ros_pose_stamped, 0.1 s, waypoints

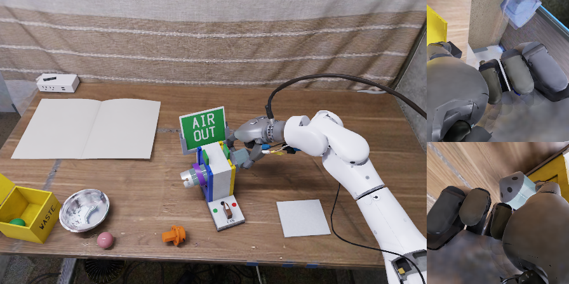R 581 -95 126, -9 24 -97, -94 -33 0, 46, tips -17 -140 238, -16 -193 238, 4 -138 136, 28 -137 128, 36 -151 114. L 446 616 230, 16 20 -97, 61 75 25, 57, tips -61 136 223, -59 201 224, -24 140 124, -1 144 121, 16 150 113. Camera 27 -1 824, 66 -2 -75, -1 -100 1
right_pose: {position: {x: 0.5815, y: -0.0946, z: 0.1261}, orientation: {x: -0.809, y: 0.574, z: 0.105, w: 0.073}}
right_gripper: {position: 0.0457}
right_thumb: {thumb_x: -0.0166, thumb_y: -0.1396, thumb_z: 0.2376}
right_index: {index_x: -0.0156, index_y: -0.1932, index_z: 0.2379}
right_middle: {middle_x: 0.0036, middle_y: -0.1384, middle_z: 0.1360}
right_ring: {ring_x: 0.0284, ring_y: -0.1367, ring_z: 0.1277}
right_little: {little_x: 0.0363, little_y: -0.1509, little_z: 0.1140}
left_pose: {position: {x: 0.4462, y: 0.6157, z: 0.2299}, orientation: {x: 0.333, y: 0.934, z: 0.121, w: 0.042}}
left_gripper: {position: 0.0565}
left_thumb: {thumb_x: -0.0613, thumb_y: 0.1358, thumb_z: 0.2233}
left_index: {index_x: -0.0587, index_y: 0.2009, index_z: 0.2239}
left_middle: {middle_x: -0.0242, middle_y: 0.1403, middle_z: 0.1245}
left_ring: {ring_x: -0.0006, ring_y: 0.1438, ring_z: 0.1210}
left_little: {little_x: 0.0161, little_y: 0.1503, little_z: 0.1132}

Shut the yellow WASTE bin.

right_pose: {position: {x: 0.5814, y: -0.0940, z: 0.1268}, orientation: {x: -0.809, y: 0.574, z: 0.105, w: 0.076}}
right_gripper: {position: 0.0000}
right_thumb: {thumb_x: -0.0168, thumb_y: -0.1387, thumb_z: 0.2377}
right_index: {index_x: -0.0151, index_y: -0.1920, index_z: 0.2377}
left_pose: {position: {x: 0.4451, y: 0.6050, z: 0.2057}, orientation: {x: 0.334, y: 0.934, z: 0.121, w: 0.043}}
left_gripper: {position: 0.0593}
left_thumb: {thumb_x: -0.0613, thumb_y: 0.1359, thumb_z: 0.2233}
left_index: {index_x: -0.0586, index_y: 0.2007, index_z: 0.2239}
